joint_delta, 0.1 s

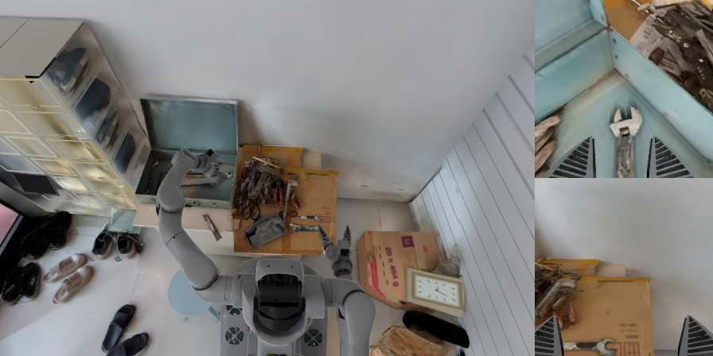R joints -127 5 8 -164 6 -16 7, 346 -259 175, 94 0 -34, 0 -100 -1, 119. L joints -43 44 119 -51 -69 27 -44, 707 312 69, 36 -34 -87, -69 -72 -1, 54. Camera -188 28 1411, 54 1 -84, 3 -100 0

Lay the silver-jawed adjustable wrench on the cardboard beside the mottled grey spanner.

L542478493547494469494501
